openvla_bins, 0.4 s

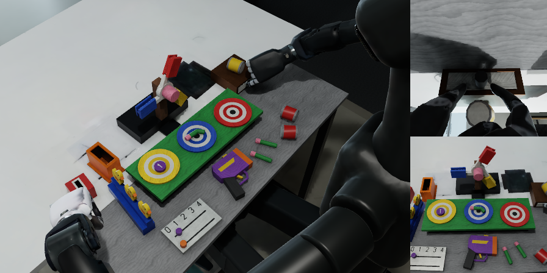R 149 -179 1428, -47 11 88, -71 55 -44, 31, tips 12 95 169, 13 144 186, -2 93 119, -22 96 123, -41 100 123. L -222 172 941, 44 36 82, -45 -70 55, 0, tips 31 117 162, 31 141 169, 30 105 106, 50 108 102, 68 113 99. Camera 1036, 0 -62 -78

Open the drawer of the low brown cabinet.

128 129 127 127 123 128 0 128 133 126 128 122 127 128 128 128 128 128 128 128 128 128 128 128 128 128 128 128 0 128 128 128 128 128 128 128 128 128 128 128 128 128 128 128
